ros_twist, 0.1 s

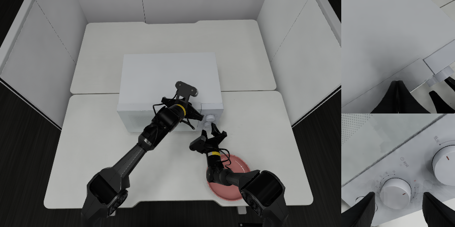R 429 -150 123, 97 -2 -24, 18 -62 76, 53. L 465 -47 287, 61 -35 -72, -51 -86 -1, 0. Camera 58 17 995, 46 1 -89, -2 -100 -2

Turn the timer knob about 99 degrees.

right_twist: {linear: {x: 0.028, y: 0.002, z: -0.013}, angular: {x: 0.00, y: 0.00, z: 0.00}}
right_gripper: {position: 0.054}
left_twist: {linear: {x: 0.000, y: 0.000, z: 0.000}, angular: {x: 0.00, y: 0.00, z: 0.00}}
left_gripper: {position: 0.000}
